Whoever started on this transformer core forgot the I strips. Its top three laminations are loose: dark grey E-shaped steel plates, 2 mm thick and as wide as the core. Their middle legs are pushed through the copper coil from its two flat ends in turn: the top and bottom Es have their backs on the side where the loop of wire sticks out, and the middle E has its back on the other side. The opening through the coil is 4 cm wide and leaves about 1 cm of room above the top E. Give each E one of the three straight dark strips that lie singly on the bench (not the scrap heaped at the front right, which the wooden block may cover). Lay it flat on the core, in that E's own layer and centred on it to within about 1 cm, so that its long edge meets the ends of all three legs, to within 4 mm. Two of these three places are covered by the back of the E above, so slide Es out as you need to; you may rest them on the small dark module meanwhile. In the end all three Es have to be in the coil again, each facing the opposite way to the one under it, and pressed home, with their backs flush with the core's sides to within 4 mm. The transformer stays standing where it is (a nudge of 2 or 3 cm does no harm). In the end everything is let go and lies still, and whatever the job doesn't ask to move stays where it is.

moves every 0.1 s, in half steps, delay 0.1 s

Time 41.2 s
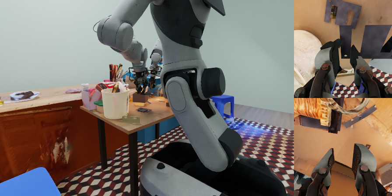C513 R507555567482598502513500599030e550426594 L493550500508595531596501472013e471473406

R527506560504468487500
R526510558505468486500
R524512557504466487500
R521514554504468487500
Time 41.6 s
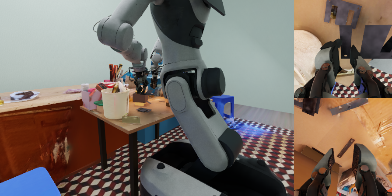C513 R514557578493600499485500599030e548422593 L493550500508595531596501472013e471473406

R521514551505472488500
R510508531505444494500e488502492
R506504511503414497500e482496490
R503502500501408499500
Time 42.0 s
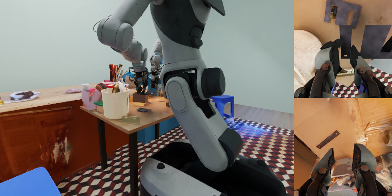C513 R517559586499600500450499587030e545421591 L493550500508595531596501472013e471473406

R501500501500408500500
R501498501500404500500
R502498504503404500500e481492485
R503498503501406499500e485494487
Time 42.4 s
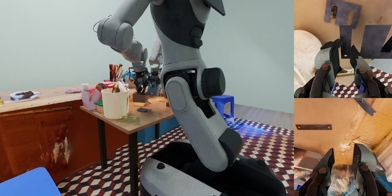C513 R517559586499600500405499533030e539420587 L493550500508595531596501472013e471473406

R503500497499408499500
R508508500499434499500
R511516502496460499500
R516524501493466496500
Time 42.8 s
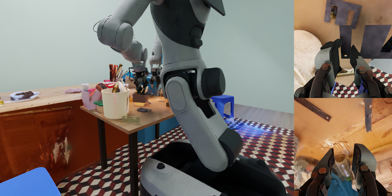C513 R517559586499600499402499480030e535419584 L493550500508595531596501472013e471473406

R518528500493464496500
R518528498493462496500e500530500
R521528498491462495500e501530501
R518528498491466495500
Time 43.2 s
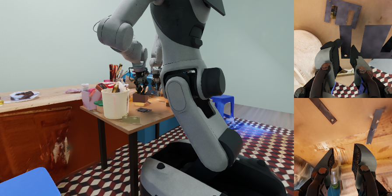C513 R521565586503600493413499451030e533424582 L493550500508595531596501472013e471473406

R520528502494464495500
R518530498493462493500
R518530498494462492500
R517532499495464493500
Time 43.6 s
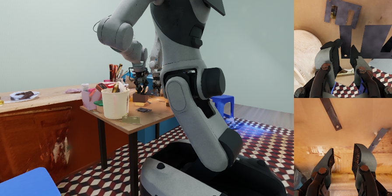C513 R524570586509599490427499432030e532430581 L493550500508595531596501472013e471473406

R515530498495468493500
R514522499497478494500
R510518498497484497500
R510516498497486497500
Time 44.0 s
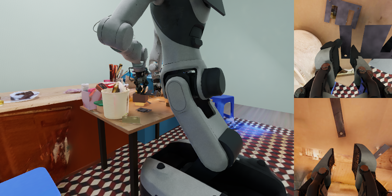C513 R526575586515598489445499416030e530437577 L493550500508595531596501472013e471473406

R510514498498488496500
R507514498498490496500
R507512498500490497500e504514501
R507512498499490499500e506514503
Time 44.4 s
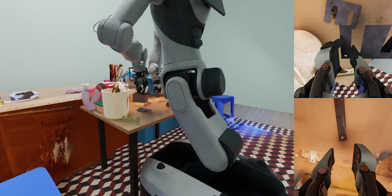C513 R527578586518598490451500413030e530440576 L493550500508595531596501472013e471473406

R506512497497492497500
R507510501
R506504500
R504500498
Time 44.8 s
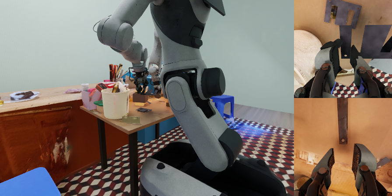C513 R527580586519598490457500410030e530442576 L493550500508595531596501472013e471473406

hold
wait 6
R500506500
R500510500
R503514500
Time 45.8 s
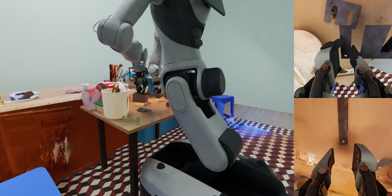C513 R528580586520598490457500410030e530442575 L493550500508595531596501472013e471473406

R503514500
R503514500
R503514500
R504514501
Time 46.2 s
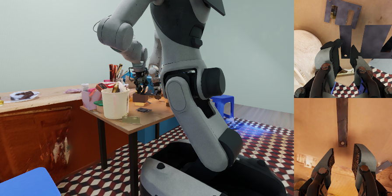C513 R528583586520598490457500410030e531445575 L493550500508595531596501472013e471473406

R504514501
R504514501
R504512501
R504510501
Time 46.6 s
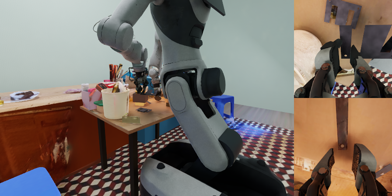C513 R528585586520598490457500410030e532448574 L493550500508595531596501472013e471473406

R503506503
R504506501
R504506501
R504506501
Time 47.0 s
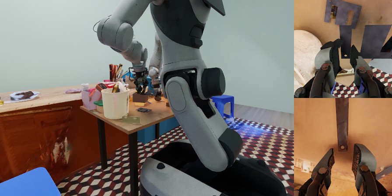C513 R528586586520598490457500410030e532449574 L493550500508595531596501472013e471473406

R503504503
R503504503
R504506501
R504506501
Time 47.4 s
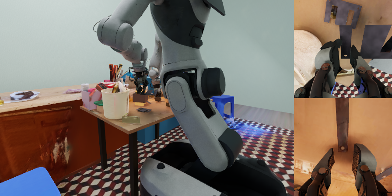C513 R528587586520598490457500410030e532450574 L493550500508595531596501472013e471473406

R500500500
hold
hold
hold
R500500500500500500469
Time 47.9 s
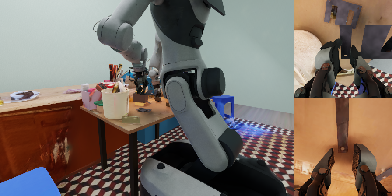C513 R528587586520597490457500410030e532450574 L493550500508595531596501472013e471473406

R500500500500500500469
R500500500500500500482
R500500500500500500488
R500500500500500500488
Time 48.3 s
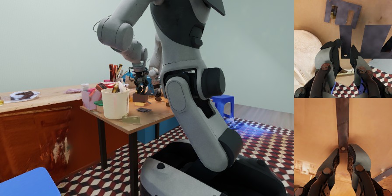C513 R528587586520597490457500410013e532450574 L493550500508595531596501472013e471473406

R501500501500500500488
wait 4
R499486501
R499472501
R481448488
R466428472500498500490
R450414460499494501490
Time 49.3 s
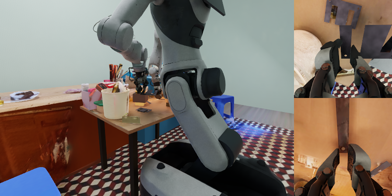C513 R528582585521597490457500410013e531444575 L493550500508595531596501472013e471473406

R447410457
R444408455501496501490
R442408453500494500490e490416491
R438412452500494500490e498426493
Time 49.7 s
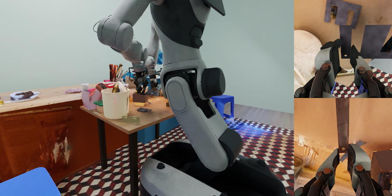C513 R518562576522597491460500408013e524425571 L493550500508595531596501472013e471473406

R430416450499496501490
R434436457
R436454464500496500490
R442464466499496499490e498492496
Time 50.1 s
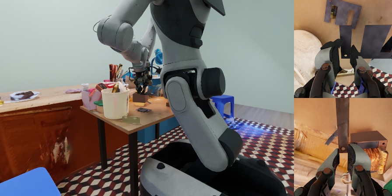C513 R506547567522597490462500407013e523414568 L493550500508595531596501472013e471473406

R436476466500494500490e499508499
R430486464
R436492464497498500490
R434500462499496499490
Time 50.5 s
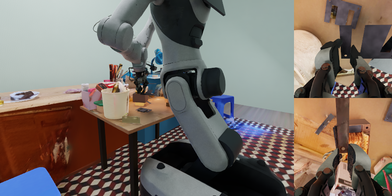C513 R493542561524597491465500406013e521415566 L493550500508595531596501472013e471473406

R432508465e488554484
R432512462500496500490e491564486
R436522458496498502490
R440530462499496501490
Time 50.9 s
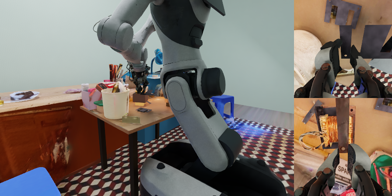C513 R480543555525597492467501406013e519425561 L493550500508595531596501472013e471473406

R447530463
R468520473e499556475
R486528482500496503490e505542494
R496534483
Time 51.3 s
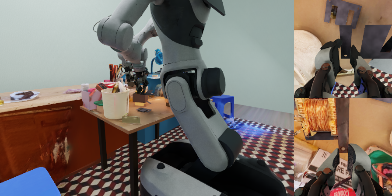C513 R471548550524597494470501405013e517436555 L493550500508595531596501472013e471473406

R502534489497500503490
R501528490
R501522493500498503490
R500518494
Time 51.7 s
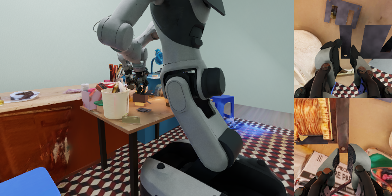C513 R471554549522597492470499405013e518442554 L493550500508595531596501472013e471473406

R501514493e509518505
R501514493e507520507
R502514489496502502490
R503514494
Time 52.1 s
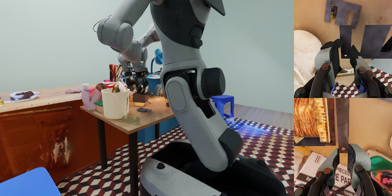C513 R471556548521597493472500404013e519445554 L493550500508595531596501472013e471473406

R503512497
R500506497
hold
hold
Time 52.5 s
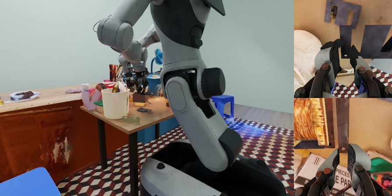C513 R471558548521598493471499404013e519446554 L493550500508595531596501472013e471473406

R501502496
R501502496
hold
hold
hold
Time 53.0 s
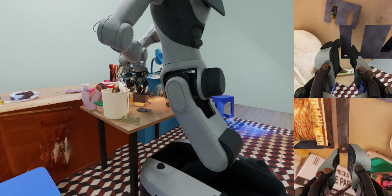C513 R471558547521598493471499404013e519447553 L493550500508595531596501472013e471473406

R507508522
R511514545
R510516539
R505514521
R503508503
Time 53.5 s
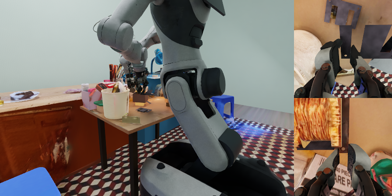C513 R472560553521598493472499404013e520449555 L493550500508595531596501472013e471473406

hold
R500500500501500501514
R500500500501500501512
R499500501500500500509
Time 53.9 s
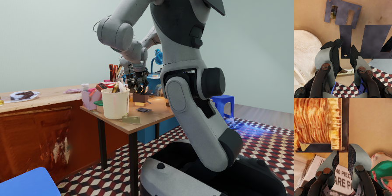C513 R473561553521598493472499404018e521449554 L493550500508595531596501472013e471473406

R499500504
hold
hold
hold
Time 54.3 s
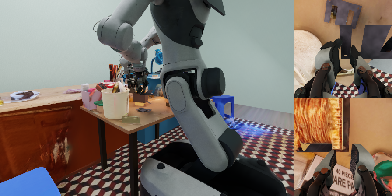C513 R472561553521598493472499404023e521449554 L493550500508595531596501472013e471473406

R492484503
R483468506
R484444515503516506507
R488432519503530508507
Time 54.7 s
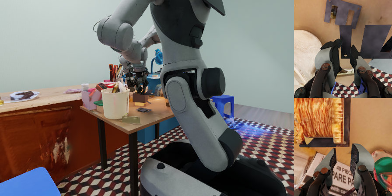C513 R471559554521598493472499404023e520448555 L493550500508595531596501472013e471473406

R495450520500518506500e516458560
R515460525502522507500e535462575
R539460516500536508500
R555458531503536508500
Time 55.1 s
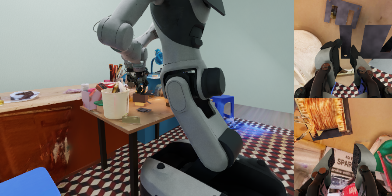C513 R471549556515599493455500410029e523437567 L493550500508595531596501472013e471473406

R558464534505536510500
R542480519502522504500
R543488518500520503500
R552490526505530507500
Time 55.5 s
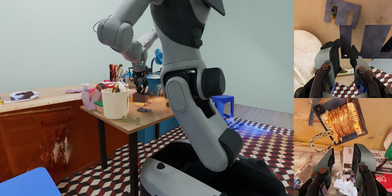C513 R482543562507600494435500424029e536429584 L493550500508595531596501472013e471473406

R548492522503524506500
R549498520502524504500e543484530
R559502524504530504500e550484532
R552500529506522503500
